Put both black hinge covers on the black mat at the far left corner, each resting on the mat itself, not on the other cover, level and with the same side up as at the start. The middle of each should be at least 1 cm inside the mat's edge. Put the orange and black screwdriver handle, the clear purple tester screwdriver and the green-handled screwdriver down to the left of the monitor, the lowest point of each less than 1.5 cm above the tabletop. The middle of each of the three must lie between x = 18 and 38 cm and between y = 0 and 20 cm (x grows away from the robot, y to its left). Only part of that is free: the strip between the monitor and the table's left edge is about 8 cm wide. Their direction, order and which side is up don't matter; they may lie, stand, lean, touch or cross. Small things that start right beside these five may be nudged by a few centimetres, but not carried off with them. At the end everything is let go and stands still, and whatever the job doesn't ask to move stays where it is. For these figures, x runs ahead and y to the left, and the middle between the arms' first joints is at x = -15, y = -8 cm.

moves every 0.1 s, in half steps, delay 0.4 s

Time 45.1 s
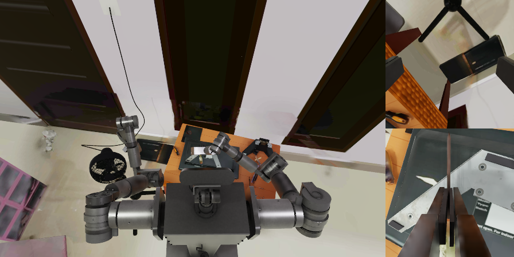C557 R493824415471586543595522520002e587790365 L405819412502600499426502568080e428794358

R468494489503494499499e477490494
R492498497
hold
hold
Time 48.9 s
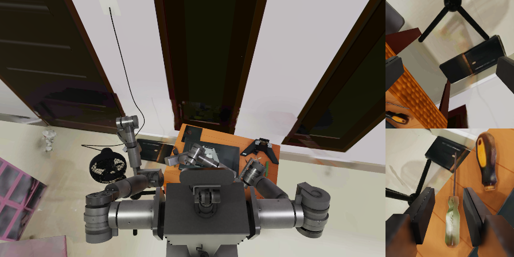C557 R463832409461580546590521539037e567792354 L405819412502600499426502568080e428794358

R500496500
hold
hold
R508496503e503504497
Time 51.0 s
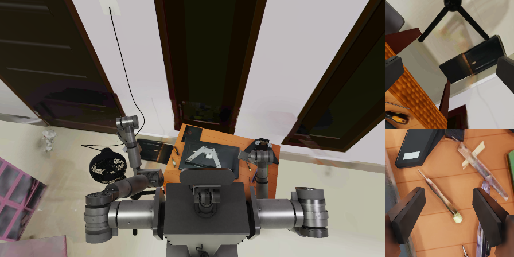C557 R591831398523592532589494455042e590814319 L405819412502600499426502568080e428794358

hold
hold
R502510501500502500481
R504520501499502502481
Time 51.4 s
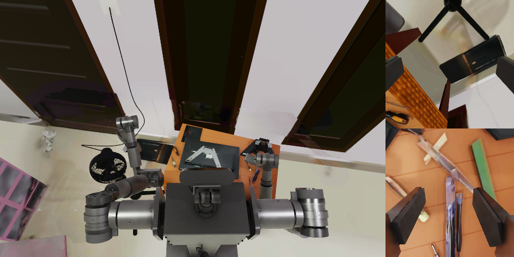C557 R596831396525592530587492452042e592815316 L405819412502600499426502568080e428794358

R506524502497502501493
R508524503
R505524504500502500500
R506524502
R504516499
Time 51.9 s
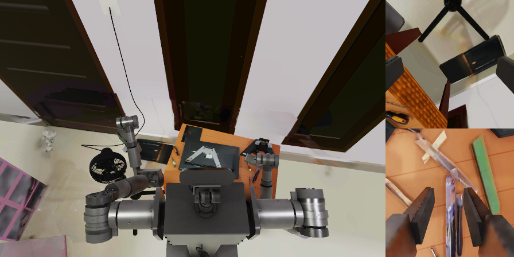C557 R596834396525592529587492451025e592815315 L405819412502600499426502568080e428794358

R504514501498502499500
R505516504
R503514503
R503514503
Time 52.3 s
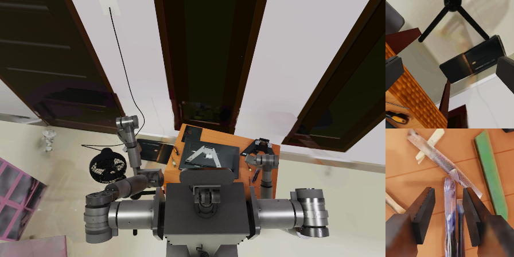C557 R597838397525592529587492451025e593815313 L405819412502600499426502568080e428794358

R505514504
R504510501
R504508501
R503510503e513502498
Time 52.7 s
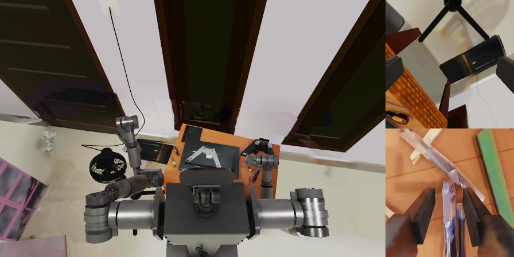C557 R598841398525592528586492450025e593815312 L405819412502600499426502568080e428794358

R502508501e513502500
hold
R502500501500500500484
R500500500500500500484
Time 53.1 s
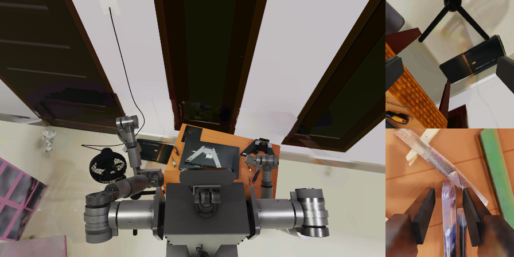C557 R599843398525593528586492449025e594816312 L405819412502600499426502568080e428794358

R500500500500500500495
hold
hold
hold
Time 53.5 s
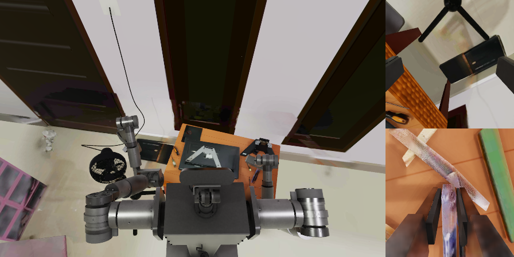C557 R599844398525593528586492450013e595816312 L405819412502600499426502568080e428794358

R497500503500496500505
R494500506500494500500
R494500506500492500500
R494500506500492500500
R500500500500500500500
R500500500500500500500
R494500504
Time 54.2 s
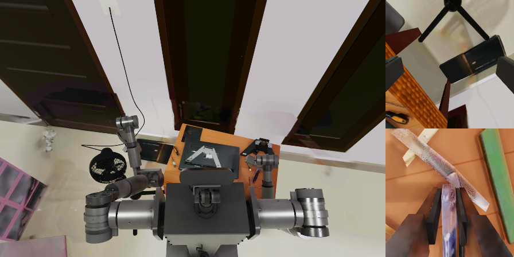C557 R599843398524593528587492452013e595816312 L405819412502600499426502568080e428794358

hold
hold
hold
R496498501500496500500
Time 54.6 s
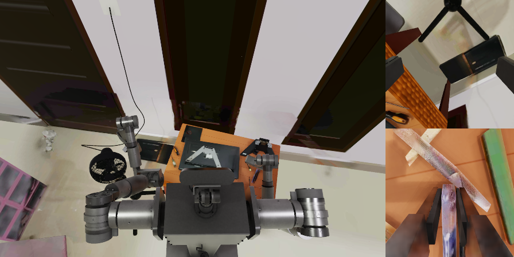C557 R598844399524593529588492453013e596816312 L405819412502600499426502568080e428794358

R494496500500494500500
R493498502500494500500
R492500504500492500500
R494500504500492500500
R495500503500494500500
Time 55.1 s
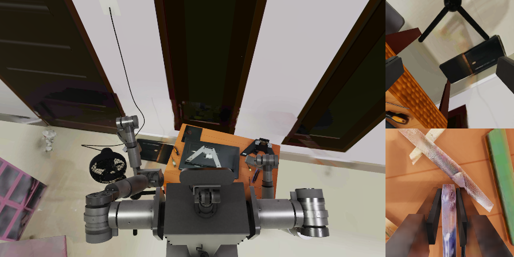C557 R598844399523593529589492455013e596816312 L405819412502600499426502568080e428794358

hold
R497500503500496500500
R496500505
R498500506500496500500
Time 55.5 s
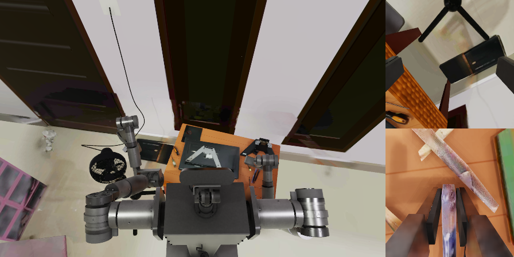C557 R596844399522593530591492460013e597816312 L405819412502600499426502568080e428794358

R498500506
R498500506500496500500
R496500505500494500500
R498500506
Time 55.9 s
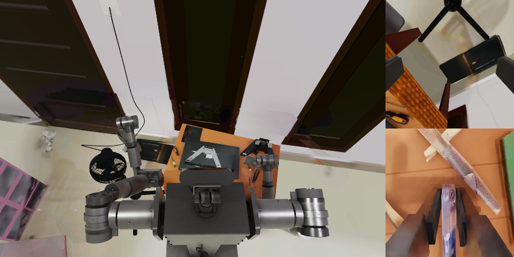C557 R595844400521593531592492463013e597816312 L405819412502600499426502568080e428794358

R498502506500496500500
R498502506500494500500
R499500504
R499500502500500500514
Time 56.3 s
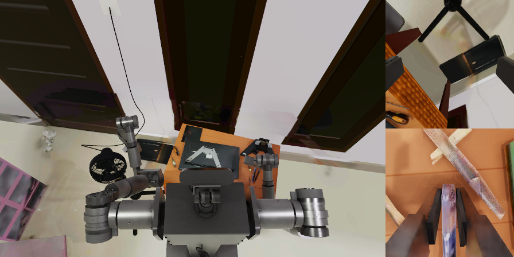C557 R595844401520593531593492465013e598816313 L405819412502600499426502568080e428794358

R500500500500500500510
hold
hold
hold
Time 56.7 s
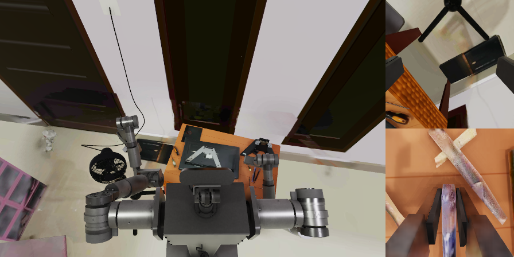C557 R595844402519593532594492468020e598816313 L405819412502600499426502568080e428794358

hold
hold
hold
hold
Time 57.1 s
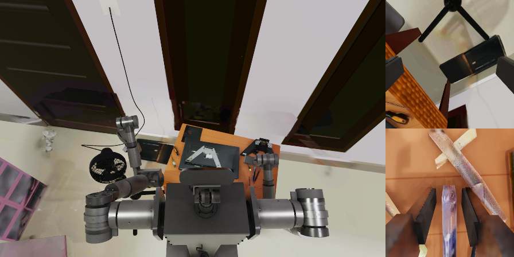C557 R595844402519593532594492468023e598816313 L405819412502600499426502568080e428794358

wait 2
R497500495
R497500491499500504500
R496502486
R498500487499500504500
R498500493
R499500496499500504500
R498500493
R501500492
R499502491499500504500
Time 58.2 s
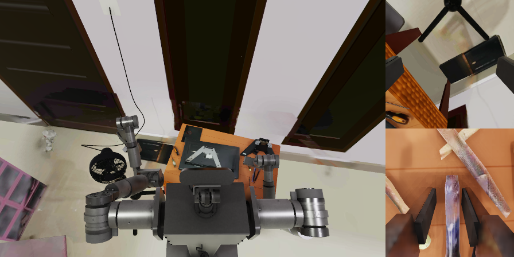C557 R593843400516593532595494469023e598816312 L405819412502600499426502568080e428794358

R498502493
R500500494
R498500493499500502500
R498500493
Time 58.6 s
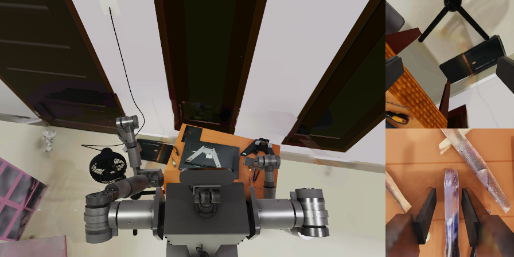C557 R593844399514594531595496469023e598816311 L405819412502600499426502568080e428794358

R500500494499500502500
R500500494
R500500494499500504500
R498500493
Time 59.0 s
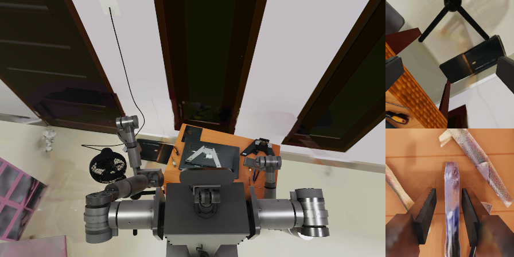C557 R592844397513594531595497469023e598816310 L405819412502600499426502568080e428794358

hold
R499504497e513502500
R499506497e513502498
R505502497
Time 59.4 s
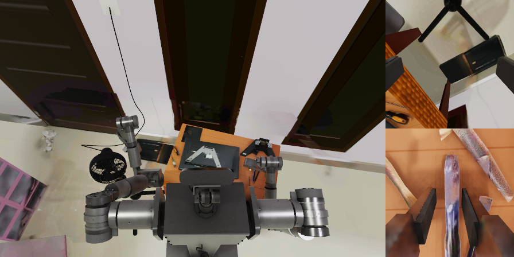C557 R592843396511595530595499469023e598816309 L405819412502600499426502568080e428794358

hold
hold
hold
R500502500
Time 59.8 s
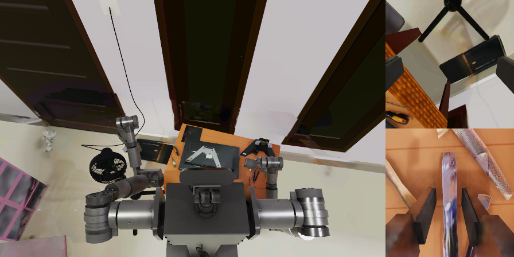C557 R592844396510595530595500469022e600816309 L405819412502600499426502568080e428794358

hold
R500502500499498502486
R500502500499498502486
R502500501500500500495
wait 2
R498496499500500500504
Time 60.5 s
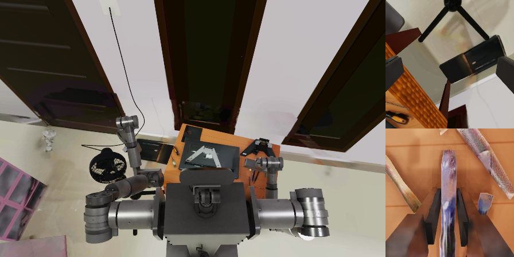C557 R592844395509595530595500470013e600816309 L405819412502600499426502568080e428794358

R500488500
R500492500
hold
hold
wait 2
